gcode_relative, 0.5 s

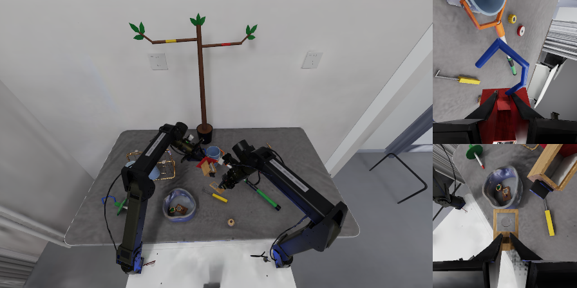R 225 -61 250, -4 62 -79, 71 -54 -45, 8. L 402 13 208, -14 -75 -64, 17 -66 73, 16. Camera -125 -22 880, 68 -3 -73, -4 -100 1

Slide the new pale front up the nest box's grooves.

T1 G91 G1 X6.9 Y-5.0 Z-13.5 A4.3 B10.7 C-16.7 S0.0
T2 G91 G1 X0.0 Y0.0 Z0.0 A0.0 B0.0 C0.0 S0.0
